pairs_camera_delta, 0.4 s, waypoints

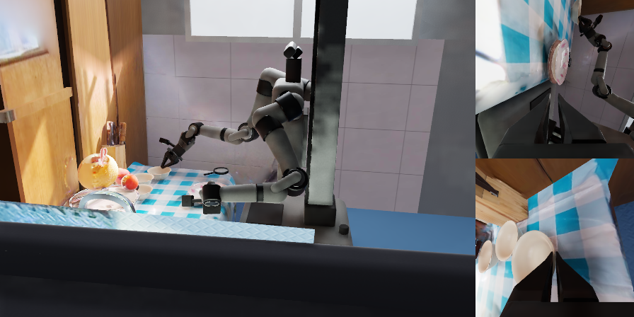R -366 39 2224, -70 71 2, 19 15 97, 5. L -103 161 1760, -6 7 100, -3 -100 7, 13. Base. Camera 842, 0 -94 -34

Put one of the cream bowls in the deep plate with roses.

R: position x=+5 y=-12 z=-5 rotation rx=+0.4 ry=+0.1 rz=-0.1 grip=-5 | L: position x=+0 y=+0 z=+0 rotation rx=+0.1 ry=-0.5 rz=-0.3 grip=+1 | base forward=-1 left=+0 turn_left=+0.0
